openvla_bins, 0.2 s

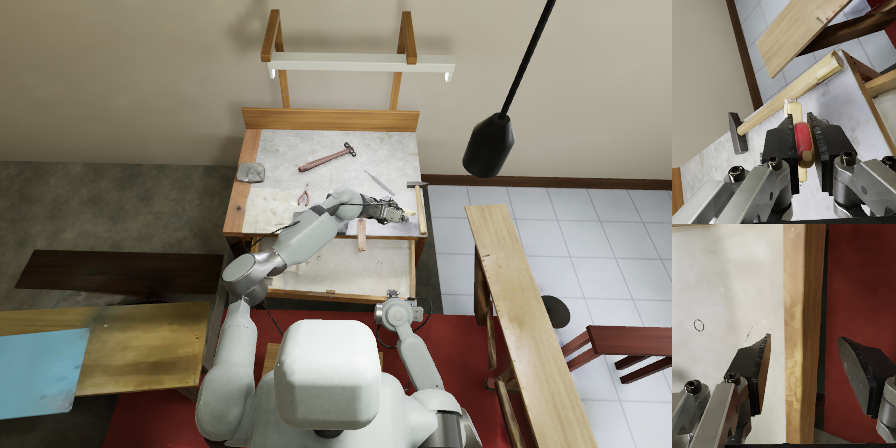R 190 275 1431, 4 8 100, -6 99 -8, 47. L 227 -38 1386, 65 6 76, -25 96 13, 9. Camera 1259, 0 -57 -82

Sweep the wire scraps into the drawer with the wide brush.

128 128 128 128 128 128 122 136 124 148 133 133 134 0
